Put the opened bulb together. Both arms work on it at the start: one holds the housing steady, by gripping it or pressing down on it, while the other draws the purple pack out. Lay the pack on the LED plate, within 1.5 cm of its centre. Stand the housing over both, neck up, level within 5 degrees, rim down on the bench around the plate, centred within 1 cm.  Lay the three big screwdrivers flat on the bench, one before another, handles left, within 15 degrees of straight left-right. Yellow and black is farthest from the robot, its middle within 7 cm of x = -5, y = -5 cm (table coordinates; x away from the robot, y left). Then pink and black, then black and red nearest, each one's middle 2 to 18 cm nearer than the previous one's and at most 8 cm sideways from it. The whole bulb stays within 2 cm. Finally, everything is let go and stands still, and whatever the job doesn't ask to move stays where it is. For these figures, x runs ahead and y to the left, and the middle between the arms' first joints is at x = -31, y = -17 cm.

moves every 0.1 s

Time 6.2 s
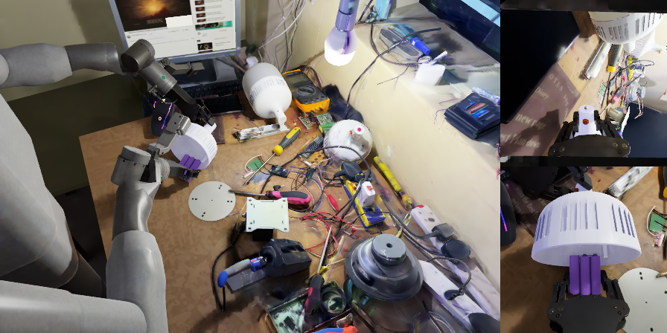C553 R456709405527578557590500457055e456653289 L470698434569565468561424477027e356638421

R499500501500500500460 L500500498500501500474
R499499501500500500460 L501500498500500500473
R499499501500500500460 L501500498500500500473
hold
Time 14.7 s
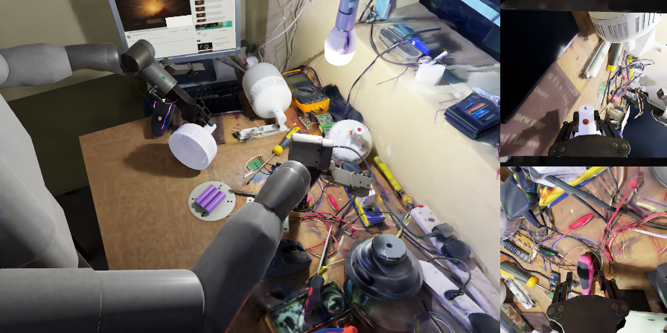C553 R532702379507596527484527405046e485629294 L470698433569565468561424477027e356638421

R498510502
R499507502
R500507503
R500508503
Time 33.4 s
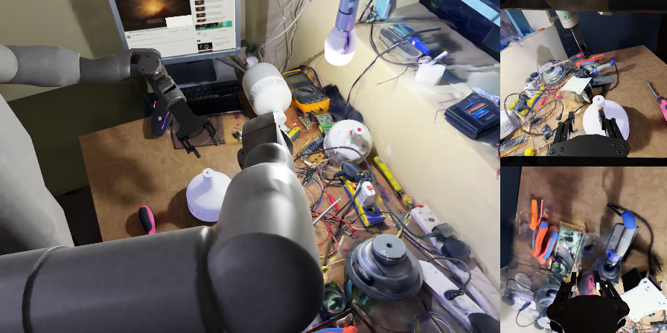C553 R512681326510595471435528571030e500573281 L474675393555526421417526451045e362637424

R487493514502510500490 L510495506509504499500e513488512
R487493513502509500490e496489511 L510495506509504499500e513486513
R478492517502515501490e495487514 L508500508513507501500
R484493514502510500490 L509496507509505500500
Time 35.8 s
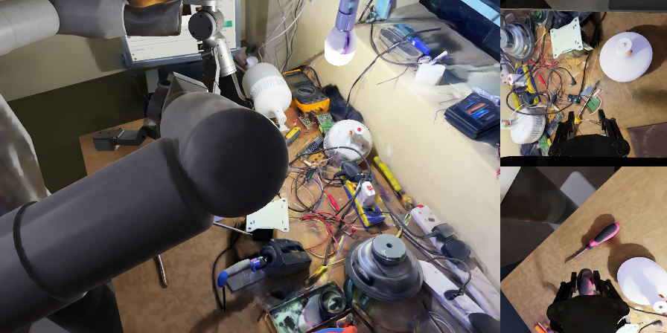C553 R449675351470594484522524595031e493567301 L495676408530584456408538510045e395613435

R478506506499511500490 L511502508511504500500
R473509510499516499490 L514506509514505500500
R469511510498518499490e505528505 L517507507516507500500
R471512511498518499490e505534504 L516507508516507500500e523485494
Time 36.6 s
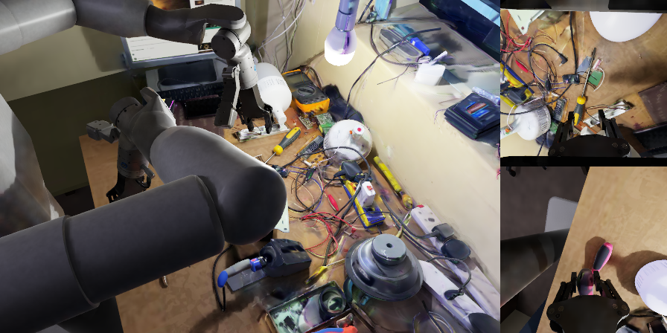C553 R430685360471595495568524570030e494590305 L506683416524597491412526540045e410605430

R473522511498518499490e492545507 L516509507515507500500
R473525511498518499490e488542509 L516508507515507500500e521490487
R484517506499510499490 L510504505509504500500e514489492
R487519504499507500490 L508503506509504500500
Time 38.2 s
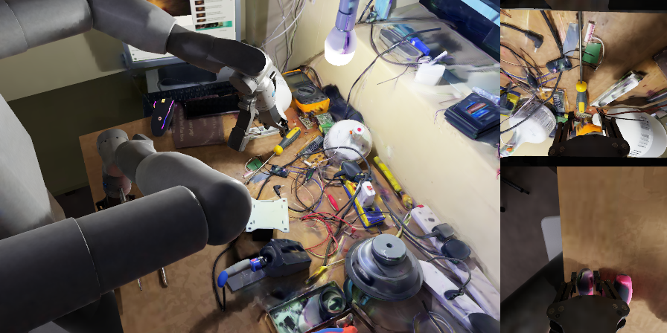C553 R417708365473596500586524544030e485608314 L516690422525594524421506561045e424601420

R500505500 L502501500
hold
hold
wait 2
R500500500500501500514
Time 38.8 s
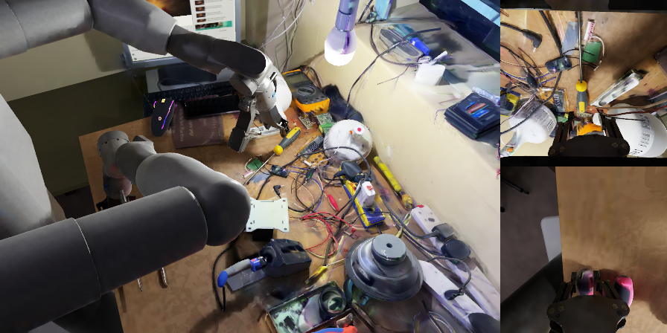C553 R417709365473596500587524544030e485609314 L517690422526594524421506561045e424601419

R500500500500501500512
R500500500500500500510
hold
hold
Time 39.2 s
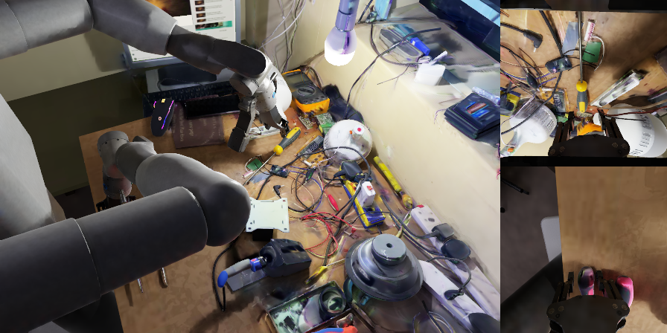C553 R417709365473596500587524544041e485608314 L517690422526594524421506561045e425602419

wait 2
R503486498 L502507500501501501500
R506473496 L504513500
R513469492501499497500 L504516501500501501500
R518472485501498496500 L503514503
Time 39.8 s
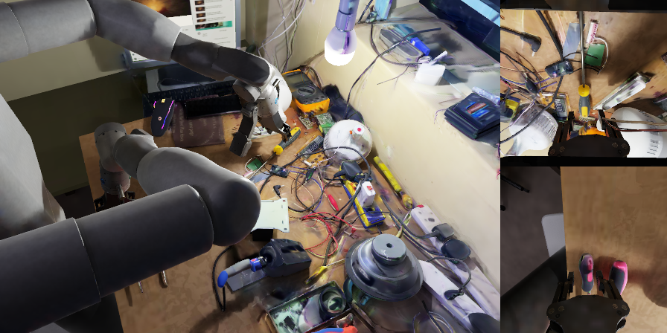C553 R420700362475597500587523544041e489603311 L518695422525594524422505563045e426604416

R517475483500498497500 L502511504500501501500
R520483479500498496500e511470489 L502511503
R522490475500497495500e510470488 L503511503
R524494470499497494500 L502511503
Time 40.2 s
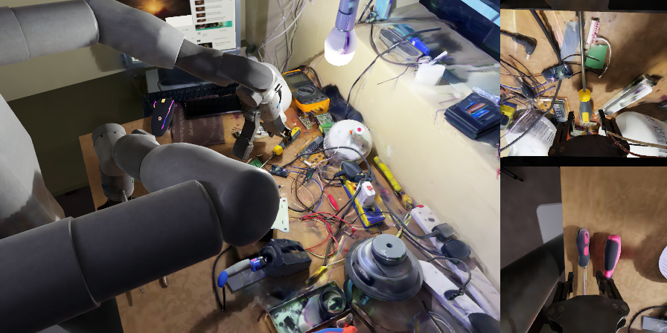C553 R428694353480598499586518547041e493592306 L520699422525594524423504564045e428606413

R522496469498497494500 L502510503501500500500
R520497467497497494500 L502510504
R519497467496496495500e503473493 L502510502
R518497466495496495500e499469499 L501509503
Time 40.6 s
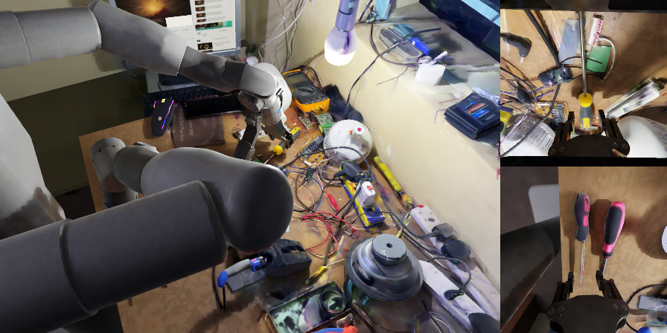C553 R435692340487599493585514550041e496585301 L521703423525594525423504564045e429608411

R519496466494495493500 L501508503
R516496465493495494500 L501508503500501500500
R515497467492495494500 L502507503
R513497471493496495500e494479507 L501506503
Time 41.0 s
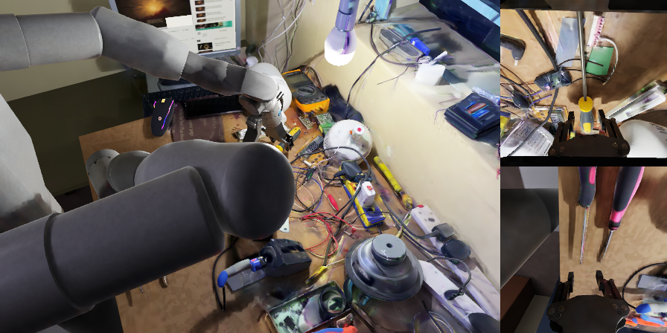C553 R441691328495599484583513554041e496578300 L521706424526594524424504565045e430610409

R509497476494496496500e492479509 L501505503
R509497480495497496500 L500504503
R506499487497498497500 L500502502
R505499490497498498500 L500502502
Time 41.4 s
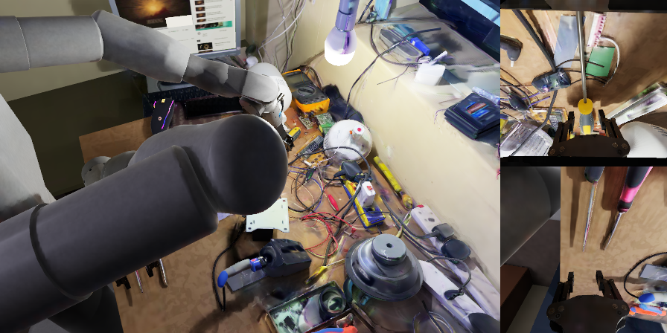C553 R444690320501597477582513557041e493572303 L522707424526594524424504565045e431611407

R504499490497498498500 L500503502
R503499490497499499500e495491505 L500503502
R503499491498499499500e495491505 L500502501
R504499493498499498500 L500502501
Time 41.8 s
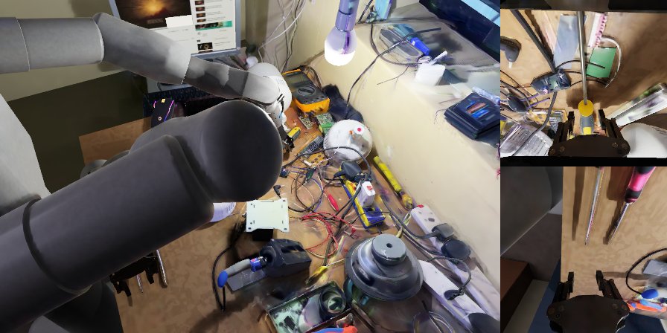C553 R445690316502597474581514557041e492570304 L522708424526594524424504565045e431612406

R503499493498499498500 L500502502
R503499493498498498500 L500502502
R503499493 L500501502
R502500496 L500501502500500501460
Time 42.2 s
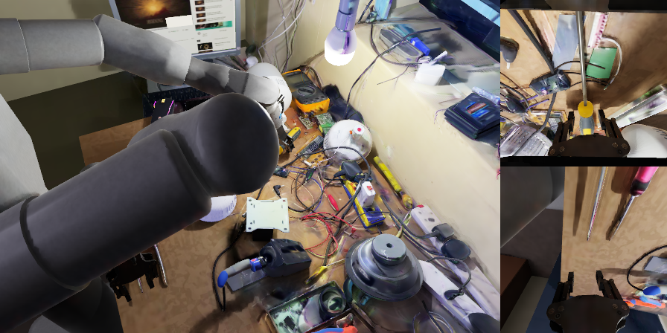C553 R445690314505596472580513558041e492570305 L522709425525594524424504565038e431612406

R502500499 L500500501500500501460e500505498
L500500501500499500468
L500500499499498499473
L499500502500499500473
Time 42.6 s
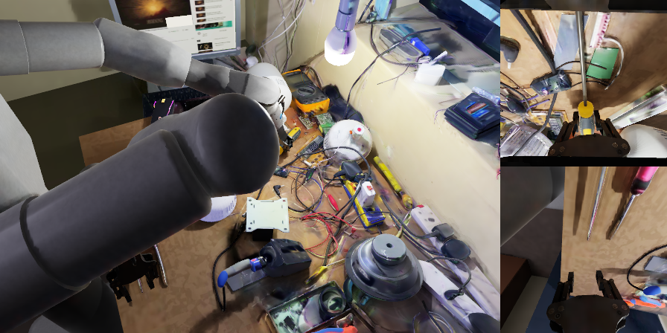C553 R445690314505596472580513558041e492569305 L522709424525594524424504564028e431614405

L499500502500500500473
hold
hold
hold
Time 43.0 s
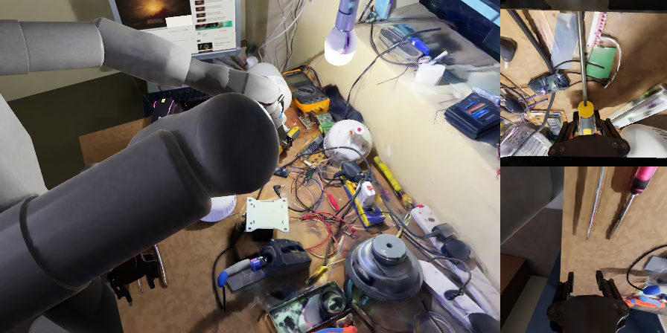C553 R446690314505596472580513558041e492569305 L522709425525594525424504564028e431613406

hold
hold
L501485498
L502471496
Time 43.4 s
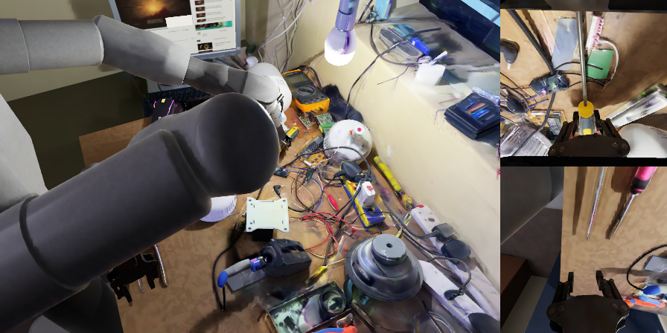C553 R446690314505596472580513558041e492569305 L521707424524594525423503564028e430612407

L507453494
L508445491
L494446486500495501490
L479451483499489502490
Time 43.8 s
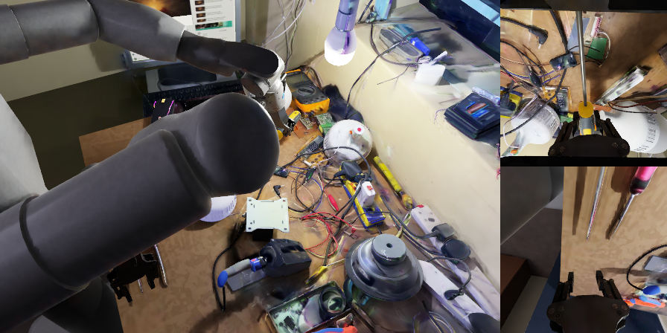C553 R446690314505596472580513558041e492569305 L519688420521594526419502559028e428603415

L473465483499489502490
L473474486499489502490
L471480487499489503490
L485487492499494501490e498480506
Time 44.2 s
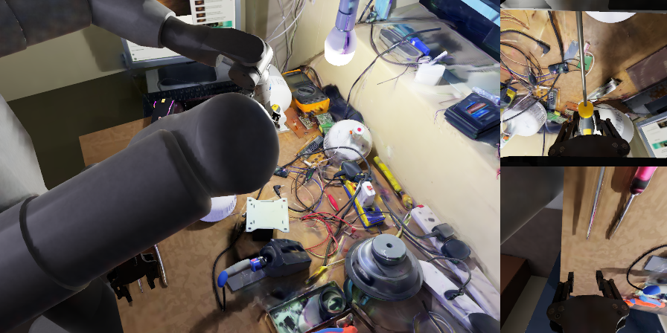C553 R446690314505596472580513558041e492569305 L508679415513595528411499546028e424599420

L484488492499494501490e499476504
L475484495501490503490
L471484491500489504490
L471486490501489503490e498466501
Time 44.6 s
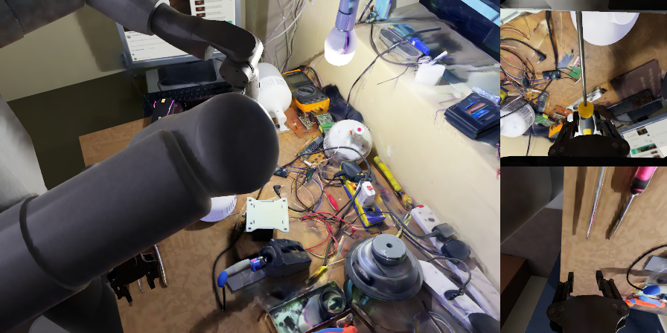C553 R446690314505596472580513558041e492569305 L497674410504596526405496531028e422589422

L470487491502488503490
L471488492501489503490
L470492490501489503490
L469495489501488502490
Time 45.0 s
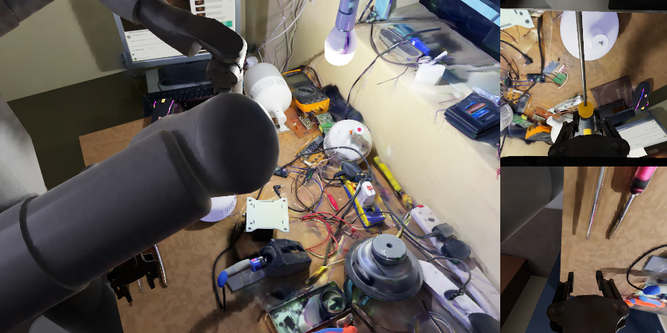C553 R446690314505596472580513558041e492569305 L484671405495596526401491514028e421579422

L470497488501489502490
L470501488501489503490e499485497
L469504486501488503490e501487496
L470504486502489502490
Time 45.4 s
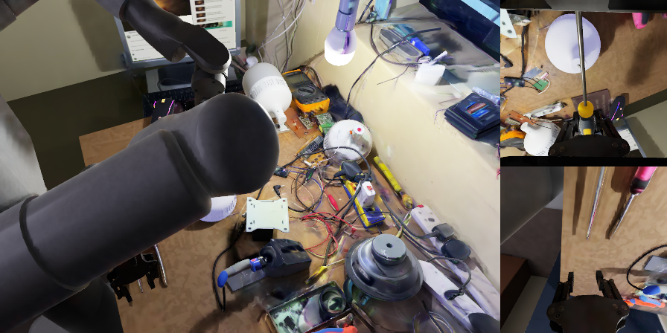C553 R446690314505596472580513558041e492569305 L471672399487596526401487496028e421575422

L471508485502489502490
L471513483502489502490
L471516482502489502490e506501494
L482510487501494502490e506494492
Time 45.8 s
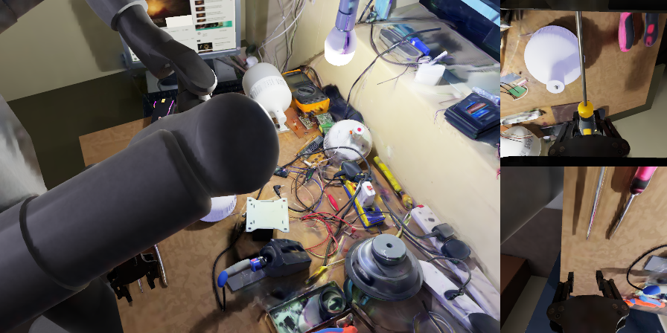C553 R446690314505596472580513558041e492569305 L460677392480595525403485480028e422576421

L484510492502495501490
L480516488502492500490
L472522482501491502490
L483514488501494502490e506506495
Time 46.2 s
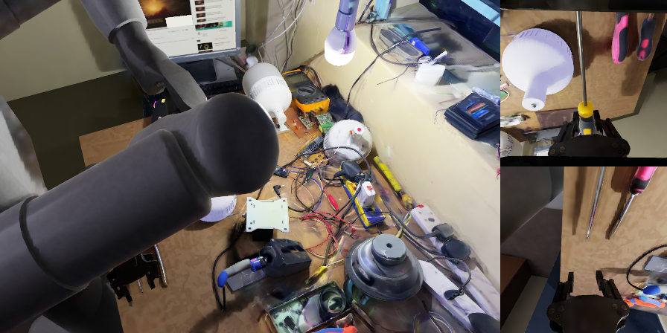C553 R446690314505596472580513558041e492569305 L452683388476594525406484469028e424580420

L485516489501495502490e512490484
L485521491502494500490
L481525492503493501490
L488515496503496501490e512494484
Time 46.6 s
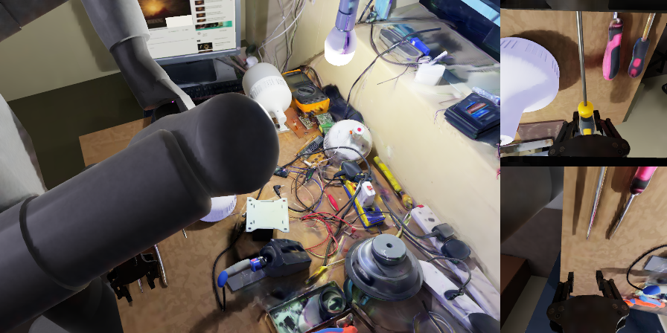C553 R446690314505596472580513558041e492569305 L445692382472593523410483460028e429579414

L492518497502497500490e509505489
L494522498502496499490
L490524495501496501490
L491520494501497502490e507513493
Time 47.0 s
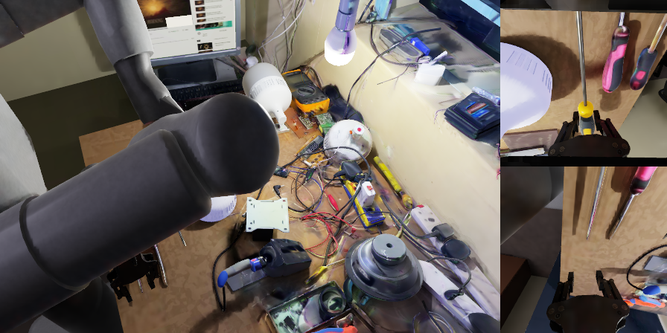C553 R446690314505596472580513558041e492569305 L442699381471593523412484455028e431583412

L495513497e507504491
L498511500
L499510501
L499510500
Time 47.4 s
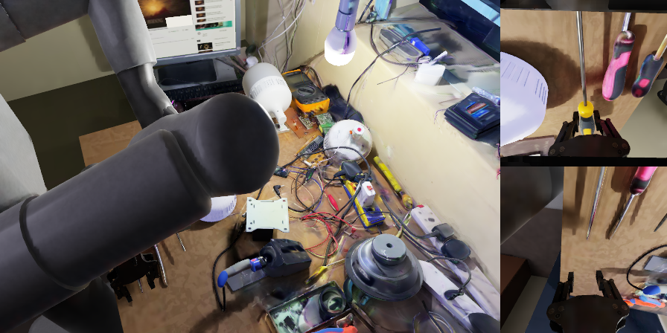C553 R446690314505596472580513558041e492569305 L441704380470592524413483454028e433586410

L499509499e504501494
L500508500e504500493
L501507502
L501507502
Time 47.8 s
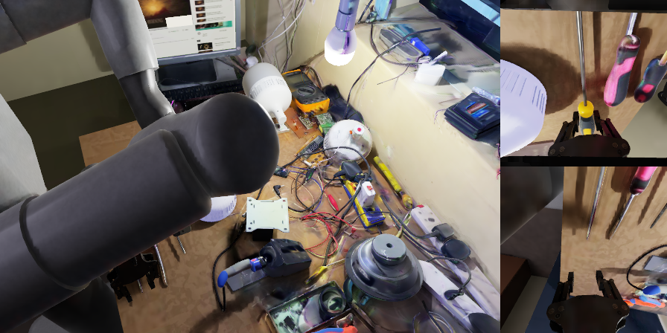C553 R446690314505596472580513558041e492569305 L441707380470592524413483454028e434587408

L499507500500499500490
L500504500500499500514
L501502500500499500510
L501501500500500500509
